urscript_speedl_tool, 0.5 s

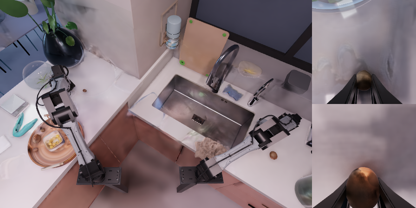R 702 1088 388, 7 100 6, 74 -9 67, 36. L -562 952 635, -40 85 33, 64 0 77, 20. Camera 968, 1 87 49, 100 -1 0

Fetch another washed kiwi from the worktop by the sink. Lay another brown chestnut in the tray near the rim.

speedl(in_tool([-0.001, -0.002, -0.021, 0.00, 0.00, 0.00]), a=5) # right
rq_move(173) # right
speedl(in_tool([0.000, -0.001, -0.031, 0.00, 0.00, 0.00]), a=5) # left
rq_move(214) # left
